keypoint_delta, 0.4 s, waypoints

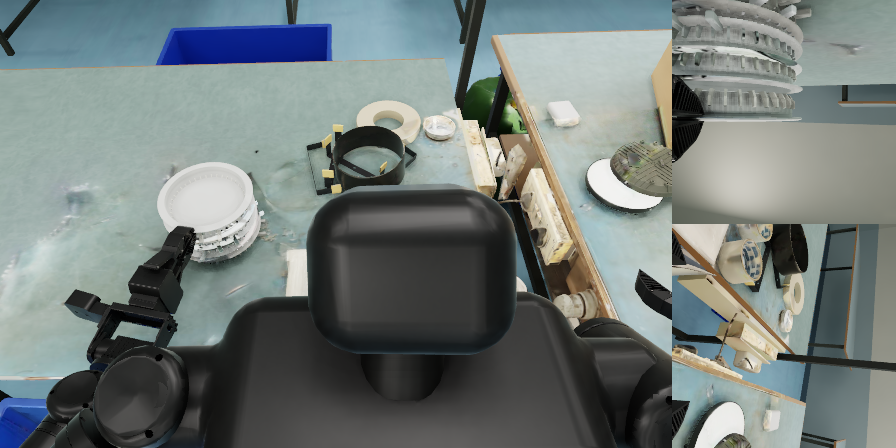R 478 625 422, -37 28 88, 91 -4 40, 94. L -287 659 515, 21 0 98, 0 -100 0, 4. Camera 769, -2 78 63, 100 3 0

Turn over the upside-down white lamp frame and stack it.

L498507500500504499500495499
